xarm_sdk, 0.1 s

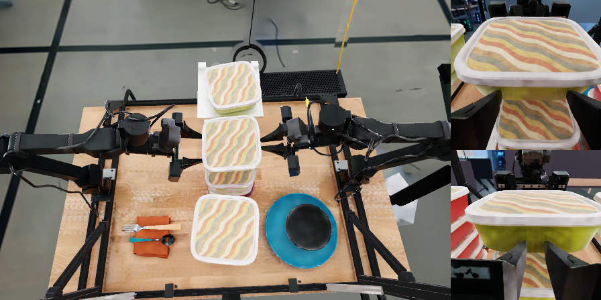R 25 -98 324, 1 96 -28, 100 -1 -1, 17. L 24 69 310, 0 -96 -30, -100 0 0, 65. Camera -256 16 968, 38 -2 -92, -4 -100 0
right.set_servo_cartesian([25.0, -97.7, 324.5, -178.9, -73.8, 88.3])
right.set_gripper_position(183)
left.set_servo_cartesian([24.3, 68.8, 310.1, -179.6, -72.8, -90.4])
left.set_gripper_position(697)

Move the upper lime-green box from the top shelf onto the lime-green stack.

right.set_servo_cartesian([21.4, -96.6, 309.6, -178.4, -73.8, 87.9])
right.set_gripper_position(177)
left.set_servo_cartesian([22.3, 67.9, 297.6, -179.5, -73.2, -90.5])
left.set_gripper_position(698)
